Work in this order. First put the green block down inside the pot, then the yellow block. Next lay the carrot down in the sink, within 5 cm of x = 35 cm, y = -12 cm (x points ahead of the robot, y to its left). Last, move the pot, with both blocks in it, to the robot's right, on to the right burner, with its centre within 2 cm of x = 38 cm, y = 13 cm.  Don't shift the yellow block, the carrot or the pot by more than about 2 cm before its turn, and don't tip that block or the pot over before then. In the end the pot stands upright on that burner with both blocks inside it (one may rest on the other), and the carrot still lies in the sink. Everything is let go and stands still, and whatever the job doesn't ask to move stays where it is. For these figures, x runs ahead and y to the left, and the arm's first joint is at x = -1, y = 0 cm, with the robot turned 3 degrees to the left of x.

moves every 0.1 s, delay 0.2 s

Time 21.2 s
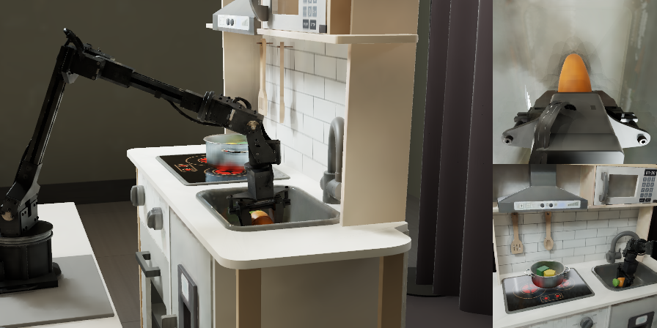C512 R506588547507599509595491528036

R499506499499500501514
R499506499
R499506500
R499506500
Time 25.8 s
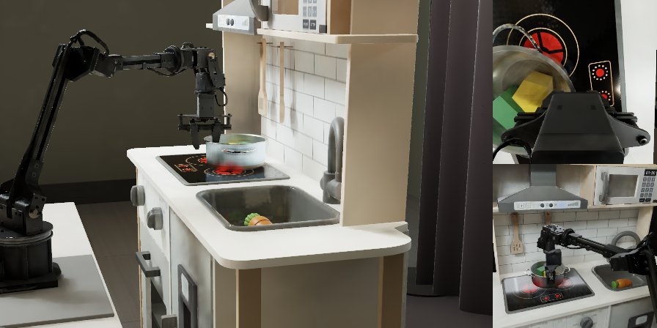C512 R480569616499600499599501513023

R500503500501500500486
R501502500500500499493
hold
hold
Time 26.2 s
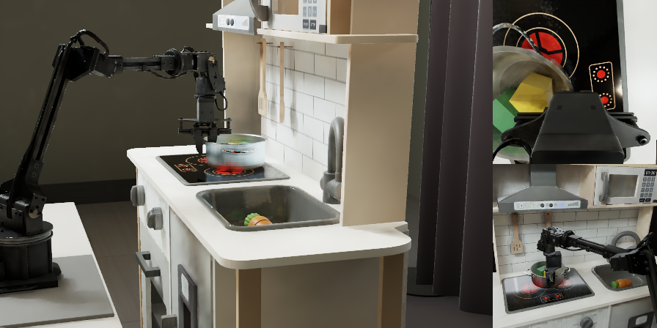C512 R480570616499600499599501513010

hold
R501492497500500500490
R501482495500500500490
R501482495500500500493
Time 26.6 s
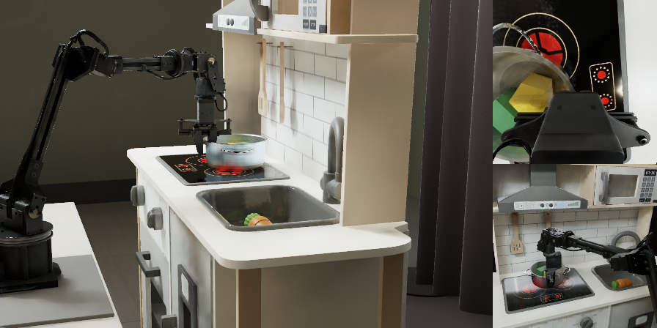C512 R480570616500600499599500513008

R502481496501500499493
R502486497502500499493
R501491499
R501493500
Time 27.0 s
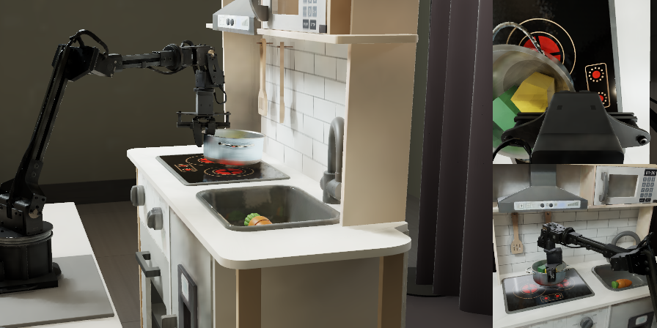C512 R479566615498600498599502513008

R501493500
R501493499
R501494499
R501494500
R501496500
R501498499
